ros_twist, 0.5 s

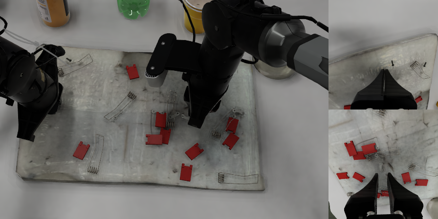R 332 -94 48, -6 8 -99, 95 -31 -9, 15. L 342 142 27, 25 -12 -96, 94 -22 27, 0. Camera -3 4 710, 44 -6 -89, 0 -100 7

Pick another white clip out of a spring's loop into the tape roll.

right_twist: {linear: {x: -0.004, y: 0.015, z: -0.019}, angular: {x: 0.00, y: -0.02, z: 0.01}}
right_gripper: {position: 0.015}
left_twist: {linear: {x: 0.000, y: 0.000, z: -0.001}, angular: {x: 0.00, y: -0.01, z: 0.01}}
left_gripper: {position: 0.000}
